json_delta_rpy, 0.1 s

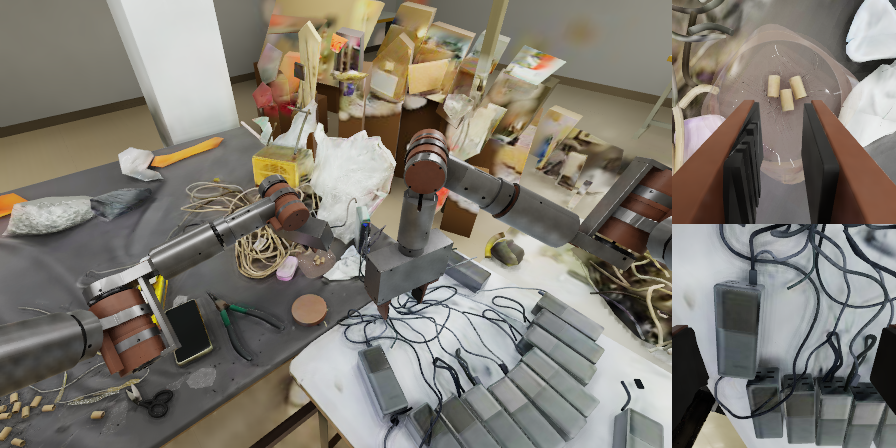R 520 -125 178, 0 0 -100, 44 -90 0, 72. L 767 61 95, 38 -18 -91, -43 -91 0, 16. Base. Camera 152 0 691, 76 -1 -65, -2 -100 -1

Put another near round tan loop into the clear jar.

{"left": {"position": {"x": -1.9, "y": 0.9, "z": 4.1}, "rotation": {"roll": -0.1, "pitch": 0.0, "yaw": -0.3}, "grip": 0.34}}
